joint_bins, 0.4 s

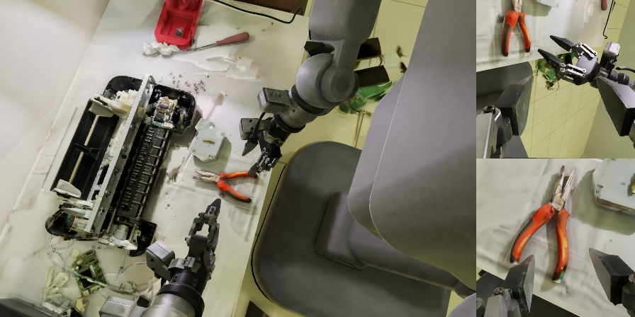R joints -15 48 -86 112 85 -1 42, 240 -8 71, 31 42 -85, 54 -81 -21, 55. L joints 43 -8 33 -115 -124 34 2, 243 150 238, 6 -77 -64, 18 -62 76, 60. Camera 178 208 864, 11 -26 -96, -93 -37 0

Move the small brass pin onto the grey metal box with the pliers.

132 123 129 139 130 124 132 175 128 128 128 128 128 128 128 174
